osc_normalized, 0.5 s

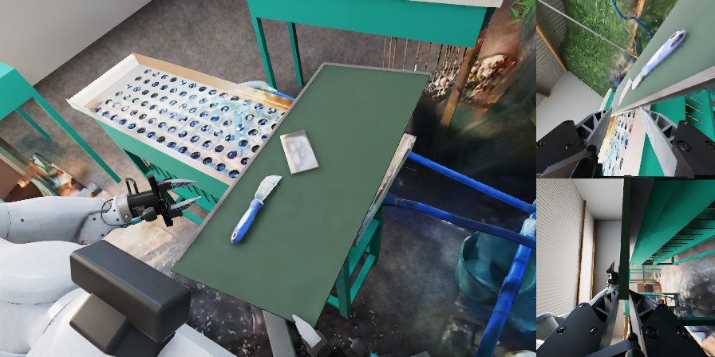R 168 -29 62, 42 91 -1, -4 1 -100, 10. L 329 334 117, 75 -64 -15, -40 -26 -88, 43. Camera 66 -187 744, 45 44 -78, 47 -85 -21

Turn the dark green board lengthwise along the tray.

[0.070, -0.191, -0.002, 0.001, 0.005, -0.163, 1.00, 0.021, -0.127, -0.253, 0.243, -0.513, -0.451, -0.01]
